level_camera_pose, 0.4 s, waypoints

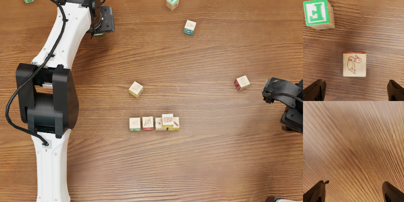R 339 757 226, 0 100 -1, 46 1 89, 62. L -164 827 527, -6 93 37, 99 0 14, 61. Camera 890, 0 94 33, 100 0 0
R585689306500600499546501589062 L459707382494593537599500514061

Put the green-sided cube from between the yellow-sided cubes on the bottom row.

R585689306500600499547501589062 L458718387494592538599501514062
